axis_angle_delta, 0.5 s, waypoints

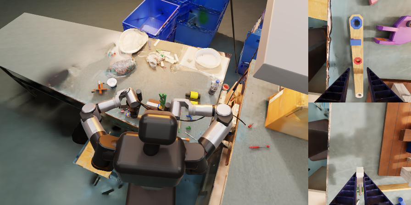R 293 -108 59, 2 13 -99, 99 -14 0, 14. L 363 141 29, 0 -1 -100, 100 -9 0, 38. Camera -172 -22 1221, 49 3 -87, 8 -100 1

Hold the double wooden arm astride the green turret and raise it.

right position: 0.0 0.0 0.0; gripper: 0.0
left position: 0.0 0.1 -1.3; rotation: 0.55 0.35 0.75 0.2; gripper: 3.8
